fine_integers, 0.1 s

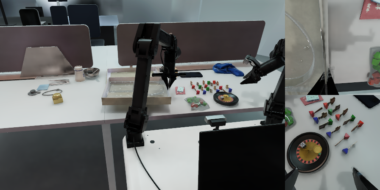R 258 -311 115, 45 54 -71, 76 -65 -1, 87. L 296 90 79, -2 -1 -100, -15 -99 1, 2. Camera -619 366 559, 87 -13 -48, -15 -99 0
25829,-31075,11451,-23958,-11035,-9803,8678,29588,9023,7854,31246,-2288,-363,213

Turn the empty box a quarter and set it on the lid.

25829,-31075,11451,-23960,-11062,-9811,8760,29703,9187,7975,31331,-2146,-249,0
